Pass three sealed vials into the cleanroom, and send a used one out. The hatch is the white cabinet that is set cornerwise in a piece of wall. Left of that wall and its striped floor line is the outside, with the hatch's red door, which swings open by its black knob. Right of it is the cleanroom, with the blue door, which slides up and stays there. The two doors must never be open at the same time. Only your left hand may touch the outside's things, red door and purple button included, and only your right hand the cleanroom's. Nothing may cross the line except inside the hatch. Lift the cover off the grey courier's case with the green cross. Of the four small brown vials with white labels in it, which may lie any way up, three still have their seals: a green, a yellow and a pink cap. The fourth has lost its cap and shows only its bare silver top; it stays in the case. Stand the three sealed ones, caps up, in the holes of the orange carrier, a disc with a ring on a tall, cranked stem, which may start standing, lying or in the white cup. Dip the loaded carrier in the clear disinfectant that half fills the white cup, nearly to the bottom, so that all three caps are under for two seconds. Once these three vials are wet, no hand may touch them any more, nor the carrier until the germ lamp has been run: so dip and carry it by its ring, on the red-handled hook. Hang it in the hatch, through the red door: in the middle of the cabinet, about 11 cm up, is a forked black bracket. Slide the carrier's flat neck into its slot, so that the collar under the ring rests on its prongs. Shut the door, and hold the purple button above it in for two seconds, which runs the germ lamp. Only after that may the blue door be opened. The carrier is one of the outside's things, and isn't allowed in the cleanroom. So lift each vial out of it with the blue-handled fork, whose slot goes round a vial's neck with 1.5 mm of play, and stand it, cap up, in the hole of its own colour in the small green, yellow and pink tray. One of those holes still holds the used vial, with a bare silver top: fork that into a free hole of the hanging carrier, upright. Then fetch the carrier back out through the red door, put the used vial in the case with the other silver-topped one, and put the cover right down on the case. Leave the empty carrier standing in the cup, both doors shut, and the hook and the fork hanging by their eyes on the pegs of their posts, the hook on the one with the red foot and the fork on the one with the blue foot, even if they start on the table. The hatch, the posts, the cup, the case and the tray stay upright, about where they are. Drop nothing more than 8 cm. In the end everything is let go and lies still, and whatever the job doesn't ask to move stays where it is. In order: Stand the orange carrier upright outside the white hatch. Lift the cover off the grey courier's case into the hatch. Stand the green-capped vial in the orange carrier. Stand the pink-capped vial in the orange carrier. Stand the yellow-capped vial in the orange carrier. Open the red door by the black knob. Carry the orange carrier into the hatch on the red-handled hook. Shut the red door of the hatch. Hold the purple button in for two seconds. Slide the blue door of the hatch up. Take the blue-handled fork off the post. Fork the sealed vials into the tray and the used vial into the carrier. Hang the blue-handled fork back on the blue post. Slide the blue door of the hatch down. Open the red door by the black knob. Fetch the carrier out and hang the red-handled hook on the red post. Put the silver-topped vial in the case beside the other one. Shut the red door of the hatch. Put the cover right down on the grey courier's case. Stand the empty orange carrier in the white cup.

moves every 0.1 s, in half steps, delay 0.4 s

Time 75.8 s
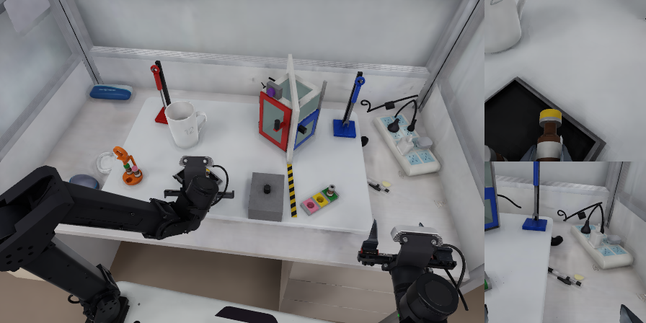C551 R580656326520512597596480482088 L473670369506544590600497494015

L499492504
L499494504
L500494502
L500496502
hold
hold
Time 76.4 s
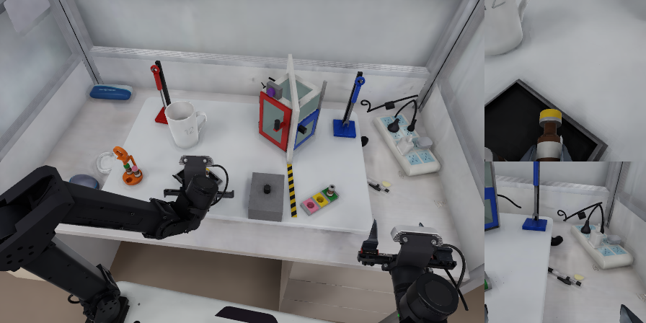C551 R580656326520512597596480482088 L473670369506543590600498494015

hold
L500506500
L500514500
L500518500
L498522498
L500520498
L498522498
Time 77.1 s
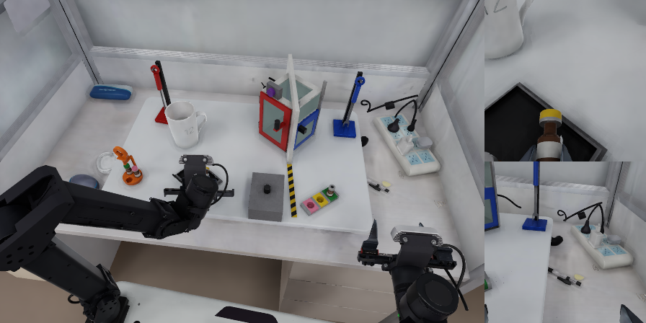C551 R580656326520512597596480482088 L473669370506542591600497495015

L498516498
L498510498
L500506498
L499508496
L497508496
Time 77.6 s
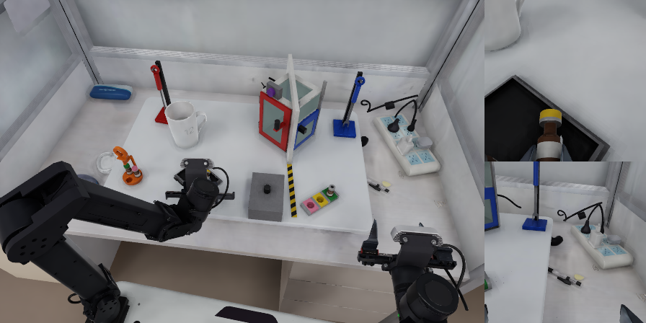C551 R580656326520512597596480482088 L473673370506542591600497495015

L497506496
L500506498
L500504498
hold
hold
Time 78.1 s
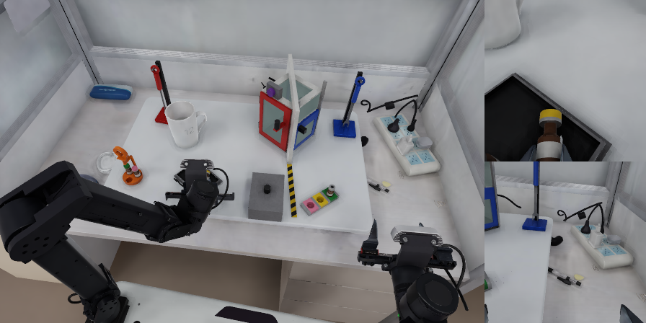C551 R580656326520512597596480482088 L473673370506542590600497495015

hold
L500502500500500500514
L500502500500500500513
L500502500500500500511
hold
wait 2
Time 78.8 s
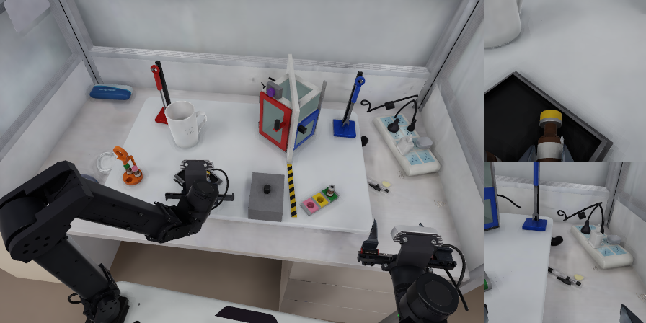C551 R580656326520512597596480482088 L473673370506542591600497495021

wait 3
L500480478496502501500
L500456457
L512458463482498503500
L518472478468494504500
L521488484458496506500
L523496484456498504500
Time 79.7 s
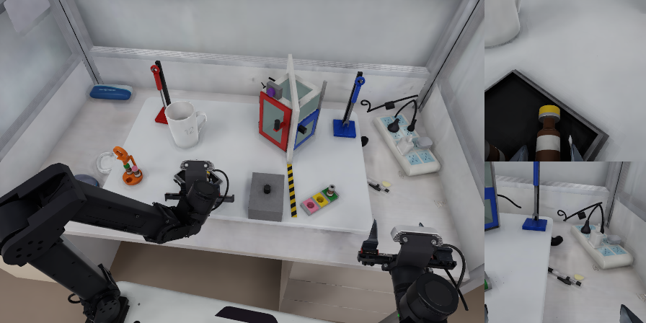C551 R580656326520512597596480482088 L473671367507543590600498493028

L520500488456498504500
L515498493456498506500
L506496499456498506500
L500496502458500504500
L493496505458500504500
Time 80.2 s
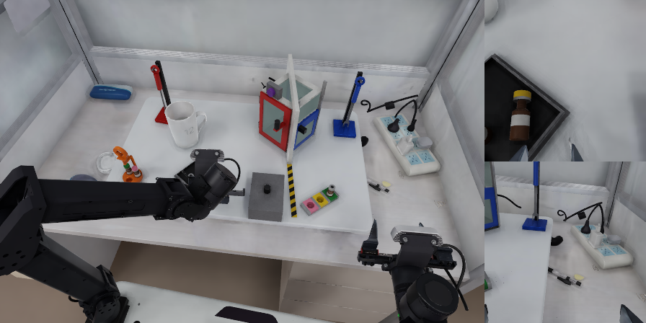C551 R580656326520512597596480482088 L480666362506566575600498494028

L489494508458500506500
L484494511456500506500
L478494514456502506500
L474494515456502506500
L472492513458504506500
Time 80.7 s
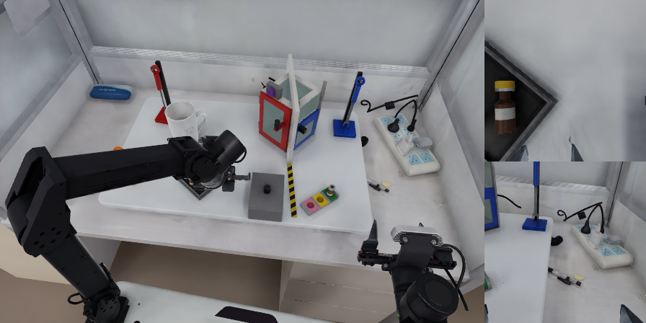C551 R580656326520512597596480482088 L482665363504588547600498495028

L472492511460504505500
L473492509466504504500
L479492506472502505500
L486492501482502503500
L488492500484502503500
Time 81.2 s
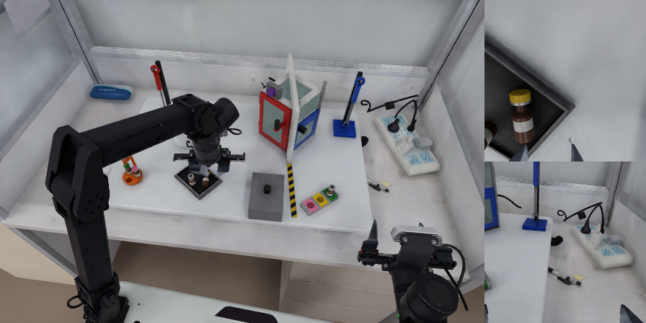C551 R580656326520512597596480482088 L478663368501599515600500496028

L487490504484502503500
L483492505482502503500
L480492504480502504500
L484492501482502503500
L489492498490500502500
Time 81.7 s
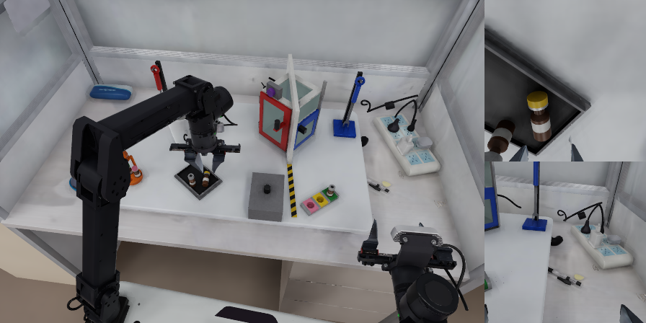C551 R580656326520512597596480482088 L475662371499600496600501495028

L493492495
L495492497
L496492499
L496492499
L496492499
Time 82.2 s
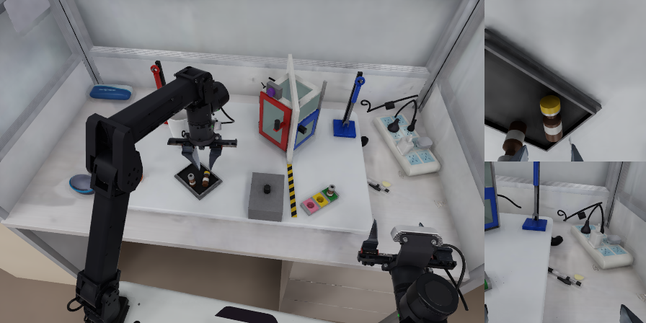C551 R580656326520512597596480482088 L473662373498599486600501495028

L496494499
L498496500
hold
hold
hold
hold
